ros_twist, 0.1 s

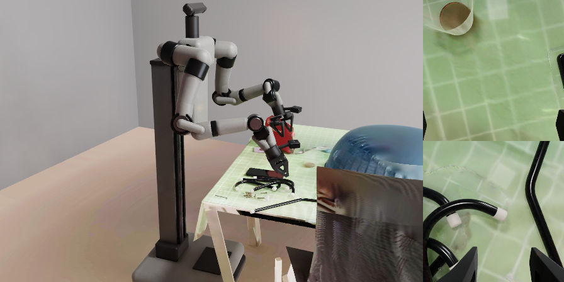R 496 -166 112, 48 21 -85, 40 -91 0, 35. L 434 179 168, 40 -10 -91, -24 -97 0, 89. Base. Camera 743 -1721 813, -32 88 -34, 94 34 0

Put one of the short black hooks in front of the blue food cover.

right_twist: {linear: {x: -0.146, y: -0.013, z: -0.015}, angular: {x: -0.09, y: 0.14, z: 0.45}}
right_gripper: {position: 0.036}
left_twist: {linear: {x: 0.000, y: 0.000, z: 0.000}, angular: {x: 0.00, y: 0.00, z: 0.00}}
left_gripper: {position: 0.089}
cmd_vel: {linear: {x: 0.000, y: 0.000}, angular: {z: 0.00}}
